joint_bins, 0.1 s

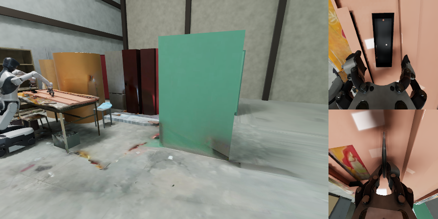R joints 35 -74 -80 -74 3 -37 19, 505 -292 33, 7 2 -100, 97 -22 6, 10. L joints 145 88 -74 -59 -144 45 -18, 561 440 143, 11 42 -90, 97 -26 0, 101. Camera -1482 -3700 657, 88 39 -28, 40 -92 0

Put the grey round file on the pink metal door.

128 128 128 128 128 128 128 0 128 128 128 128 128 128 128 215
